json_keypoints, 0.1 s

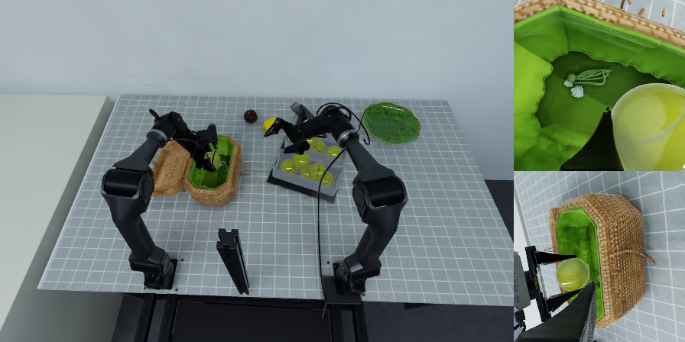R 387 -67 214, 17 67 -73, -17 -70 -69, 91. L 355 167 130, -1 -41 -91, -97 -22 11, 62. Camera -166 -21 934, 52 2 -86, 3 -100 -1
{"right": {"points": [366.6, -146.8, 300.9, 396.2, -27.4, 252.1, 376.8, -106.0, 175.5]}, "left": {"points": [356.9, 216.5, 239.5, 315.7, 157.9, 134.8, 394.9, 176.0, 125.5]}}

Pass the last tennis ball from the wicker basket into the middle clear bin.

{"right": {"points": [383.2, -119.9, 300.0, 408.1, 9.5, 285.7, 395.7, -47.6, 189.6]}, "left": {"points": [366.7, 188.7, 280.6, 359.5, 98.2, 198.2, 404.2, 118.2, 187.6]}}
